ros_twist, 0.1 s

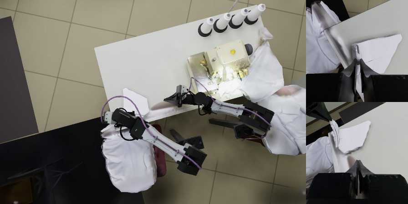R 301 259 85, 34 93 -11, 89 -36 -29, 0. L 270 499 109, 28 47 -84, 92 -37 11, 7. Camera 263 350 1072, 5 -2 -100, -26 -97 0

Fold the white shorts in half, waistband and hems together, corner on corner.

right_twist: {linear: {x: 0.068, y: 0.121, z: -0.020}, angular: {x: 0.00, y: 0.23, z: 0.09}}
right_gripper: {position: 0.000}
left_twist: {linear: {x: 0.000, y: 0.000, z: 0.000}, angular: {x: 0.00, y: 0.00, z: 0.00}}
left_gripper: {position: 0.000}
